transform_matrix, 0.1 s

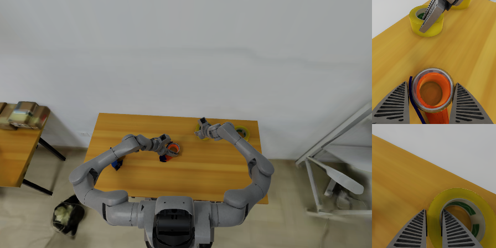R 617 -126 42, 46 26 -85, 50 -87 1, 31. L 478 47 59, 29 -50 -82, -87 -49 0, 97. Camera -127 -32 1378, 52 0 -86, 1 -100 1
right matrix: 0.733 0.498 0.463 0.617 0.426 -0.867 0.258 -0.126 0.530 0.008 -0.848 0.042; gripper: 0.031
left matrix: 0.403 -0.869 0.286 0.478 -0.709 -0.494 -0.503 0.047 0.578 -0.001 -0.816 0.059; gripper: 0.097

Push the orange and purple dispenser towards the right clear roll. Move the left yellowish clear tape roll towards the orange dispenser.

right matrix: 0.733 0.498 0.463 0.616 0.426 -0.867 0.258 -0.125 0.530 0.008 -0.848 0.043; gripper: 0.000
left matrix: 0.403 -0.870 0.285 0.479 -0.710 -0.493 -0.502 0.047 0.578 0.000 -0.816 0.059; gripper: 0.070
